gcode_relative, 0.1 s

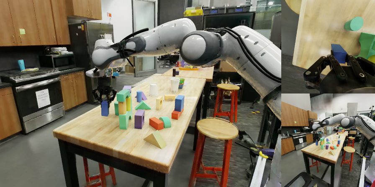R 777 45 89, 2 4 -100, -83 -56 -3, 34. Camera 88 580 424, 61 -74 -30, -77 -63 -1

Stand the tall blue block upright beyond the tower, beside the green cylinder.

G91 G1 X0.2 Y-0.2 Z-4.5 A-0.2 B0.1 C0.0 S0.3
